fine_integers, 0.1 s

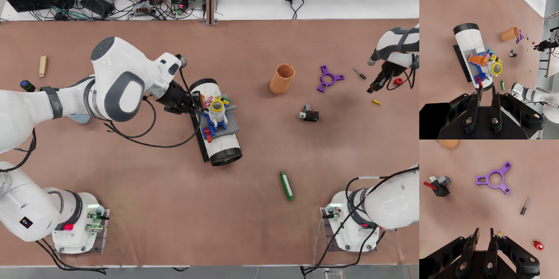R 487 -678 123, -7 3 -100, 80 -59 -8, 29. L 281 55 316, 0 -53 -85, 1 -85 53, 25. Camera -87 14 1038, 35 0 -94, -1 -100 0
48739,-67811,12258,-27516,-13840,802,2912,28072,5495,31577,25789,149,-7,2462

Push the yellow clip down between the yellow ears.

48486,-71799,10141,-27508,-14405,1048,2874,28098,5499,31603,25795,139,-14,2485
